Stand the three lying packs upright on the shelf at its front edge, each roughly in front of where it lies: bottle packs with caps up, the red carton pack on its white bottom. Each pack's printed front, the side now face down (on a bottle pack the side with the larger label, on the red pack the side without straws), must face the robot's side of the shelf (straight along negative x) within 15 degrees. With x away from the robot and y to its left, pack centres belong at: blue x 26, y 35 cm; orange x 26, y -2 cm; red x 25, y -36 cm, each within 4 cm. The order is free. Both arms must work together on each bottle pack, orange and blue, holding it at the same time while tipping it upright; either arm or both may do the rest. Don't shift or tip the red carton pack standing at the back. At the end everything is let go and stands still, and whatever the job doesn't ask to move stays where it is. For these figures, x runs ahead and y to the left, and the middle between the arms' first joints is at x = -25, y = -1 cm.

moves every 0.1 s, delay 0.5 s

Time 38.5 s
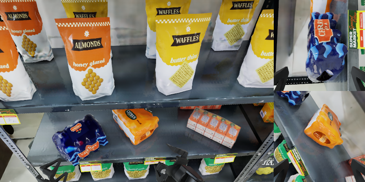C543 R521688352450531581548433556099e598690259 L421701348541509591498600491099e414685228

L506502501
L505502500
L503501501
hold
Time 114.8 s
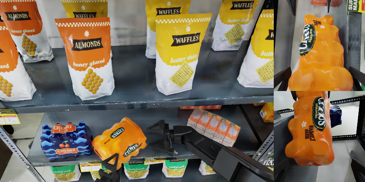C543 R508698380401513502487402515100e595659320 L477704356541506591507599490090e412687251

R486499499 L492492505
R484498498 L492492505
R484496498 L492492505
R488495500 L492492505
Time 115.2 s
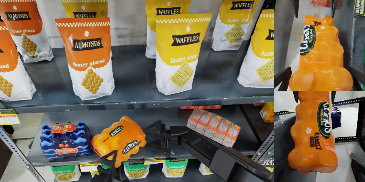C543 R504698379401512501488402515100e593659321 L476701357541510590512598484090e411686252

R488494500 L494492504
R488493501 L496492504
R488492501 L499492504
R490492501 L499493503
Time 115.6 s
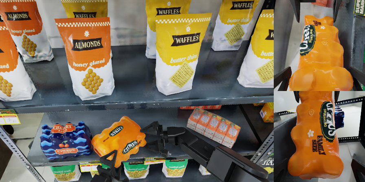C543 R501700379401514501487402516100e591660321 L476701357541510590512598484090e411686252

R492492500 L500493503
R493491501502499502460 L500493503
R493491501502499502460 L500493503
R493488501502499502471 L500494502
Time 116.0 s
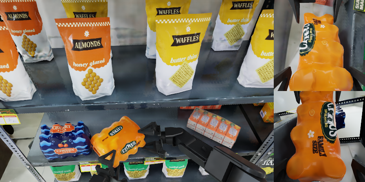C543 R499700379401514501486402517101e589660322 L474701357541511591511598483090e410686251

R493488501502499502471 L500494502
R493488501502499502471 L500494502
R493489501502499502490 L500494502
R494489501502499502490 L500495502
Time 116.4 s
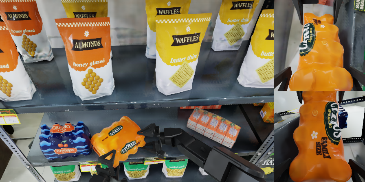C543 R498702379401515501485403517091e588661322 L474701357541511591511598483090e410686252

R494489500502499502490 L501495501
R495490500 L501496501
R495491500 L502496500
R496493500 L503497500
R496494499 L503498499
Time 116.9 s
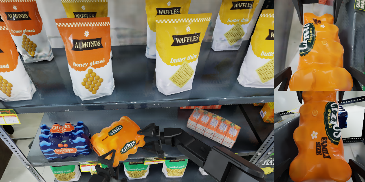C543 R498701379401515501485403517091e588660322 L474701358540511591511598483090e410686252

R497495499 L504499498
R497496499 L504500498
R497496499 L504500498
R497497499 L504500498
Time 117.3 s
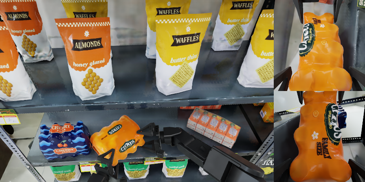C543 R497700379401515502485402516089e588660322 L473700358540510591511598484089e410685252

R497497499 L503501498
R497497499 L503501498
R497497499 L502501498
R497497499 L502501498
R497497499 L502501498
R497497499 L502501498
R497497499 L502501498
R497497499 L502501499
R497497499 L502501499
R497497499 L502501499
R497497499 L502501499
R497497499
R496492500497499499490 L501496501496500497490
R496488501494499496490 L500491502493500495490
R496483502491499493490 L500486503490500493490
R497482501489500492490 L501484503489500491490
R499481501488499492490 L502484503488501490490
R500482501487498492490 L502485503487501490490
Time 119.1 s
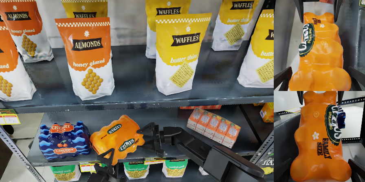C543 R497699379401515501485402517089e589659323 L473699359540510591512598484088e409685252

R498483502486497491490 L500486505487500490490
R496484503486496491490 L497488506486500489490
R493487501486500494490 L492491507487504491490
R491490499487504495490 L488494509488508493490
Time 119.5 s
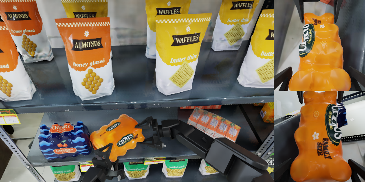C543 R497694381404527499474408530088e590653326 L473693360541518589523593470087e408684254

R497491493487507497490 L491497508488510494490
R504491490488508497490 L496500507488511495490
R512493488488509499490 L502502507489512495490
R514494487488509500490 L505503507489511496490
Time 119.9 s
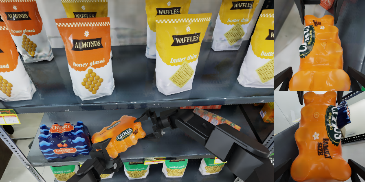C543 R497687382408539490461421547088e590644331 L473686361547527584538580453087e406683258

R515495487489509501490 L505506507488510497490
R515496488489509502490 L507507507488510497490
R516497488490508502490 L509509507488509497490
R516498489490508502490 L510510507488508497490
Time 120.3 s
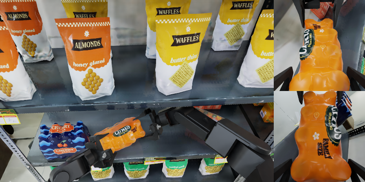C543 R497684381411546494461434564088e591642332 L472681363562533571536568437085e401678265

R517499489490508502490 L512510507488508497490e505492525
R518500491490508501490 L515511507488508497490e507493526
R519500492490507501490 L516511507487508497490
R519501493490507501490 L517511506487508498490
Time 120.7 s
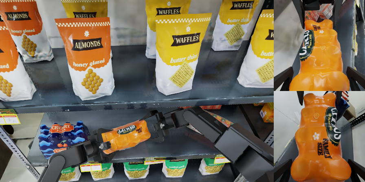C543 R503682378412548501470444577088e598645327 L475679364574537556528559424084e399673275

R522502494490508500490 L520511507487508497490
R523502495489507500490 L522511507486507497490
R522503499488505501490 L522512508484505497490
R521505503487504501490 L521512510484503497490
